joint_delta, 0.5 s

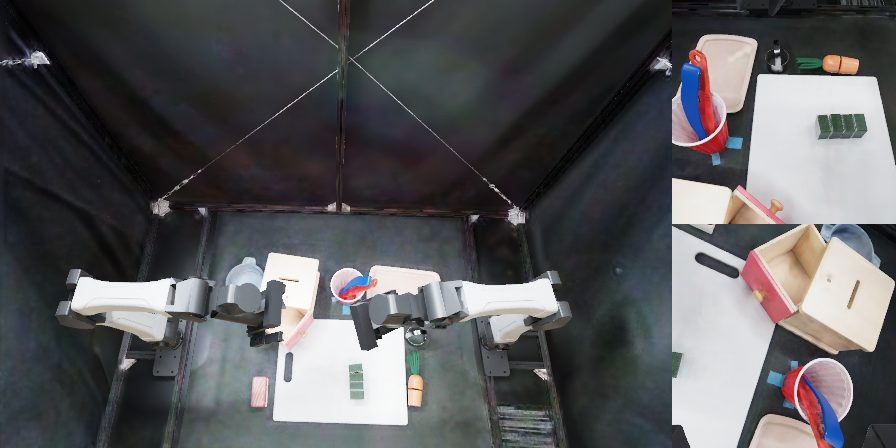R joints 4 91 98 -66 12 -20, 22 -108 262, 17 54 -83, 89 26 36, 33. L joints -1 72 74 -43 0 -1, -8 123 249, -1 -74 -67, -100 1 1, 74. Camera -237 0 1246, 44 -1 -90, 0 -100 1

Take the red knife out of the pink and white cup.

R539596521397650369501
